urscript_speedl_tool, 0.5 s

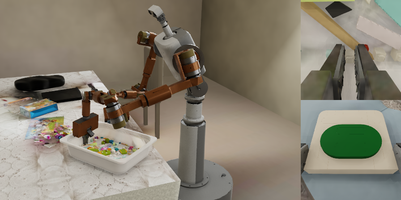R -194 850 1817, 20 57 -80, -97 0 -24, 63. L -363 846 1632, -9 99 6, -55 0 -84, 7. Base. Camera 871, 0 34 94, 100 0 0

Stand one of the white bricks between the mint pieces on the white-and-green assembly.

speedl(in_tool([0.000, 0.000, 0.000, 0.00, 0.00, 0.00]), a=5) # right
rq_move(82) # right
speedl(in_tool([0.007, 0.002, -0.042, -0.01, 0.01, 0.00]), a=5) # left
rq_move(240) # left
set_base([0.000, 0.000, 0.000])
